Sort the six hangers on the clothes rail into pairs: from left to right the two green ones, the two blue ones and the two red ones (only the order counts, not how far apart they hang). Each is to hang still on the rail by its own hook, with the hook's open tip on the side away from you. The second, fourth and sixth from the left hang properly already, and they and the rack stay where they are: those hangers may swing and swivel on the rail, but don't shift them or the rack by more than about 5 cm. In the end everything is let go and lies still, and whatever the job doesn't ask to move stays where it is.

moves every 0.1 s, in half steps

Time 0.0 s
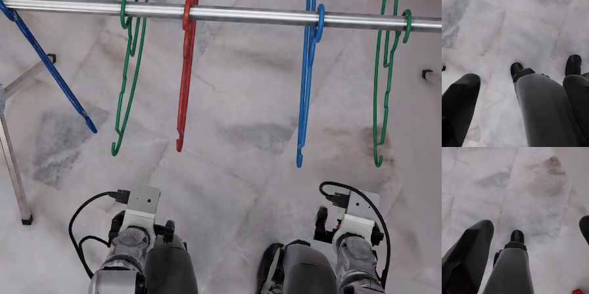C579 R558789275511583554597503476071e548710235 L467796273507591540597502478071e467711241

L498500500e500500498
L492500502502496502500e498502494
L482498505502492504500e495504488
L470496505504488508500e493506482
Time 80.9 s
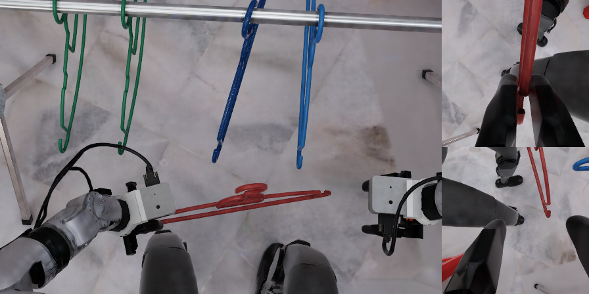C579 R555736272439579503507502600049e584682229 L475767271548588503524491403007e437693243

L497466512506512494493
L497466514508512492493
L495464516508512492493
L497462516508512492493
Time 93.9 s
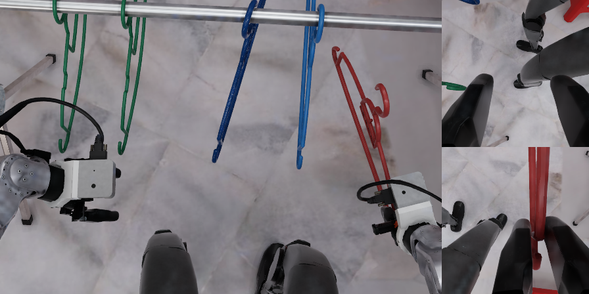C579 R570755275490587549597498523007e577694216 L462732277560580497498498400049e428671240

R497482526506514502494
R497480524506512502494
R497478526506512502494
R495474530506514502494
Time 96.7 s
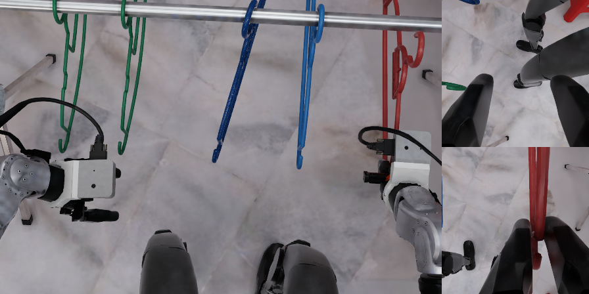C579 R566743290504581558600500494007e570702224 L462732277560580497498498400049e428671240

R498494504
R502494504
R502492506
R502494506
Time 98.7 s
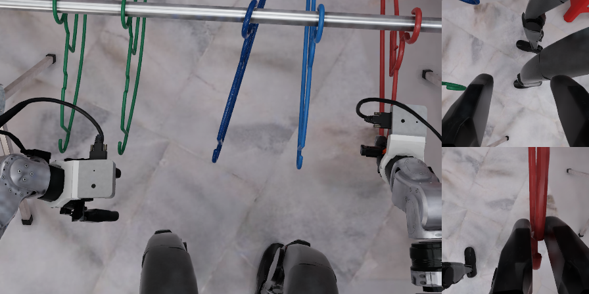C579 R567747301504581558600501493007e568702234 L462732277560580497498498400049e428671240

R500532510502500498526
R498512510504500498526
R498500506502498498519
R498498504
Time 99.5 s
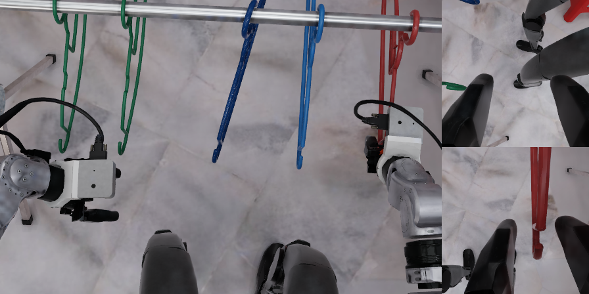C579 R567750301504581558600500493035e567702233 L462732277560580497498498400049e428671240

R497448468502498498519
R500428446502498498511
R501424436
R503424426
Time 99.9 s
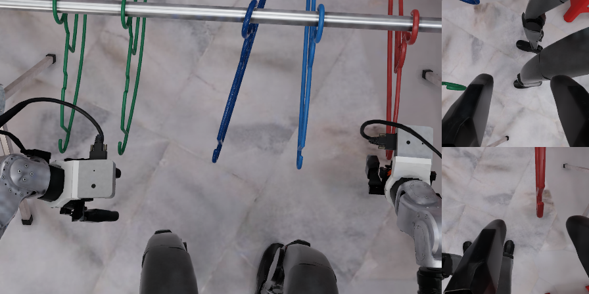C579 R568741290505582558600500493049e570702225 L462732277560580497498498400049e428671240

R503424426
R502446456
R501470484
R500490500
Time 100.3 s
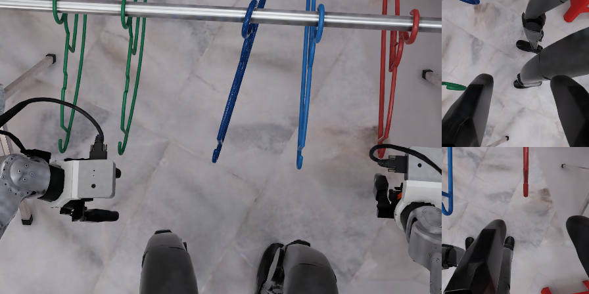C579 R568733283504581559600500493049e571702219 L462732277560580497498498400049e428671240

R500496500
hold
hold
hold
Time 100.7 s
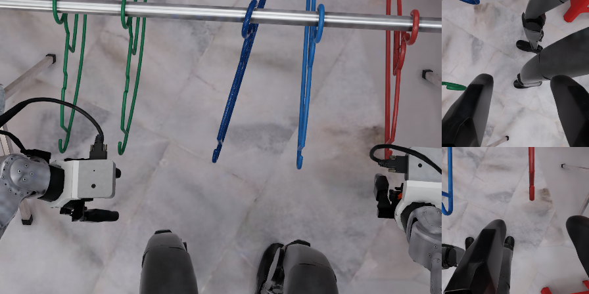C579 R568733283504581559600500493049e571702219 L462732277560580497498498400049e428671240

hold
hold
hold
hold
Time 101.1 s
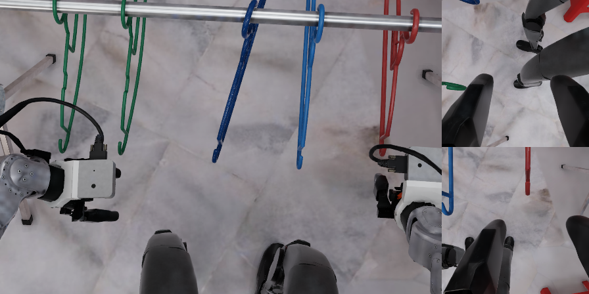C579 R568733283504581559600500494049e571701219 L462732277560580497498498400049e428671240

hold
hold
hold
hold
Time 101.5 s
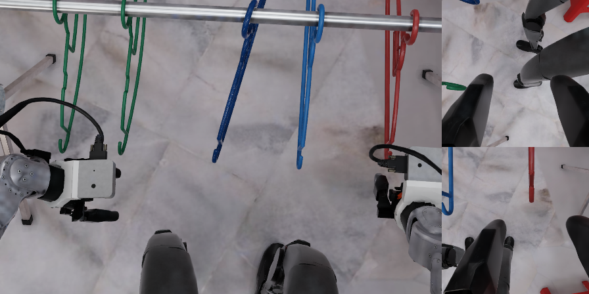C579 R568733283504580559600500494049e571701219 L462732277560580497498498400049e428671240

hold
hold
hold
hold
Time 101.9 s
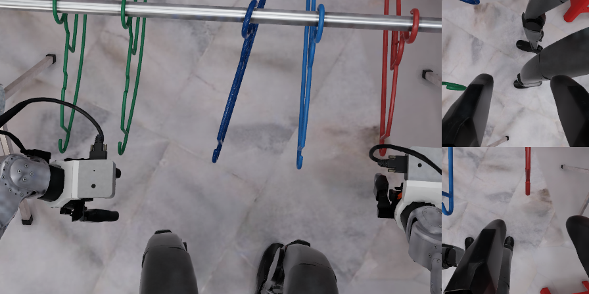C579 R568733283504580559600500494049e571701219 L462732277560580497498498400049e428671240

hold
hold
hold
hold
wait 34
done
